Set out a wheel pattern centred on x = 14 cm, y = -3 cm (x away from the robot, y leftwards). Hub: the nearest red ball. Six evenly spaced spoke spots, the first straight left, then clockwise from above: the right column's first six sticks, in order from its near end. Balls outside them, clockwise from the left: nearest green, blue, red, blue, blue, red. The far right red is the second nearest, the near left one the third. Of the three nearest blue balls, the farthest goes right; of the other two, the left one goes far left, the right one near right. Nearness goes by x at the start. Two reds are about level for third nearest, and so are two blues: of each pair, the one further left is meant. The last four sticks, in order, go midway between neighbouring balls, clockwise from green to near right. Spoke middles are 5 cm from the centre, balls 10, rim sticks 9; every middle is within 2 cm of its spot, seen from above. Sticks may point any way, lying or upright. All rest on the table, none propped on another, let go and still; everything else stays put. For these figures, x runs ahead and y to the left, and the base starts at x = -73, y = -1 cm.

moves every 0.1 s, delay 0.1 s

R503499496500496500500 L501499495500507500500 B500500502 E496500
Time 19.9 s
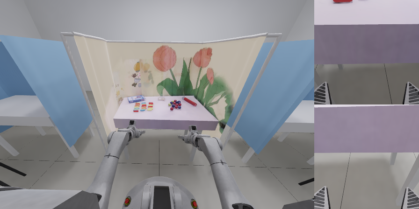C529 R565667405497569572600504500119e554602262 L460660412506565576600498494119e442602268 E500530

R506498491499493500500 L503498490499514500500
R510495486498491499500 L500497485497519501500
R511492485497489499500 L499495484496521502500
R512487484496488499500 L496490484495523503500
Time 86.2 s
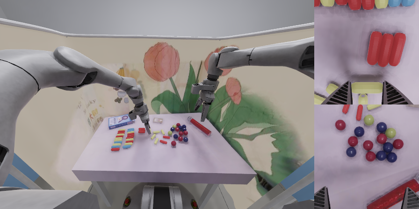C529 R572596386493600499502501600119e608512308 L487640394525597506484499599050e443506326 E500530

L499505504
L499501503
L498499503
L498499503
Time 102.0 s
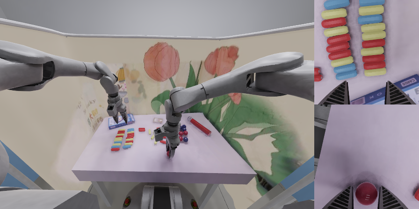C529 R520641345502600499475501597040e587525321 L434621398498599517400498501060e417501317 E500530

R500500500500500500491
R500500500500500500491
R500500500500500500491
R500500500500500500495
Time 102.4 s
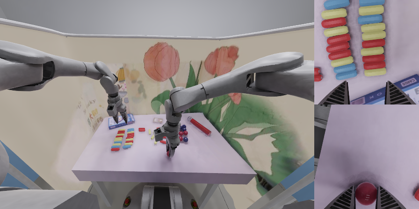C529 R520641345502600499475501597034e587525321 L434621398498599517400498501060e417501317 E500530

R500500500500500500495
R500494500500500500495
R500487500500500500506
R500477500
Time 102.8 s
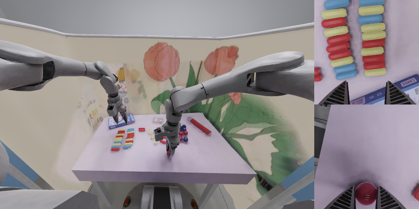C529 R521641346502600499475501597034e587525321 L434621398498599517400498501060e417501317 E500530

R500471499
R495475514500499500500
R490481527
R481489546501497500500
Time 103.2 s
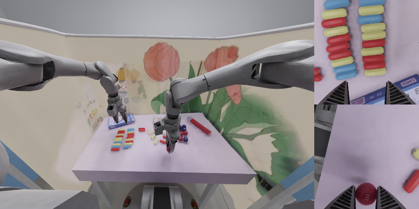C529 R519631349502600499475502597034e586519321 L434621398498599517400498501060e417501317 E500530

R476496557500496500500
R473499561500495501500
R472501558500495501500
R478504543500497500500
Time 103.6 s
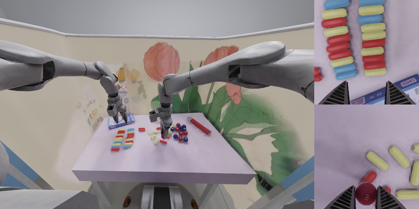C529 R512629373502600500469501595034e573520324 L434621398498599517400498501060e417501317 E500530

R483508529
R491517512
R496524501
R499525497
